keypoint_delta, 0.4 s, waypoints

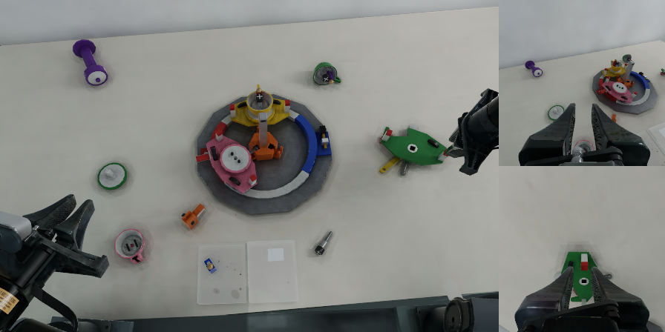R 369 616 330, -8 99 12, -42 7 -90, 25. L -253 458 161, 24 41 88, 96 3 -27, 23. Camera 695, -4 90 43, 100 4 0

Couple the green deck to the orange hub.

R497539502498500496502499504 L500500500505500499496500501
